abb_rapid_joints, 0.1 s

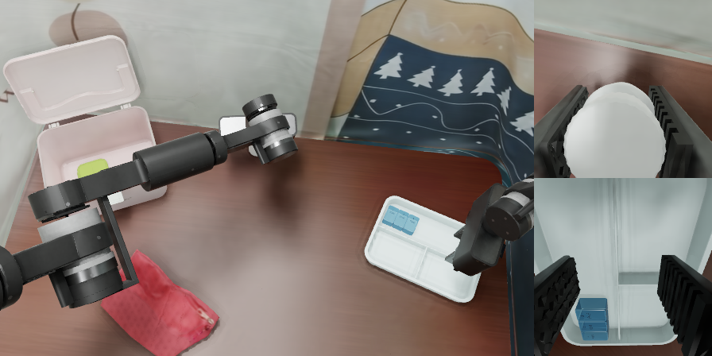R joints 9 96 -79 -91 -36 -5 -28, 463 -355 74, 4 12 -99, -94 34 0, 46. L joints -133 -115 152 -29 -9 66 -69, 674 47 36, 33 7 -94, 18 -98 -1, 33. Camera 70 -43 1045, 46 5 -89, 11 -99 0
T_ROB_R: MoveAbsJ [8.5,95.5,-78.9,-91.0,-36.0,-5.4,-27.6], vmax, fine, tool0;
T_ROB_R: g_MoveTo 45.7;
T_ROB_L: MoveAbsJ [-133.2,-114.8,151.8,-29.0,-8.9,65.6,-69.4], vmax, fine, tool0;
T_ROB_L: g_MoveTo 32.6;

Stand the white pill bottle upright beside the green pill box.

T_ROB_R: MoveAbsJ [8.5,95.5,-78.8,-90.7,-36.2,-5.5,-27.8], vmax, fine, tool0;
T_ROB_R: g_MoveTo 45.1;
T_ROB_L: MoveAbsJ [-133.1,-114.5,151.9,-29.6,-9.0,65.9,-69.4], vmax, fine, tool0;
T_ROB_L: g_MoveTo 0.0;
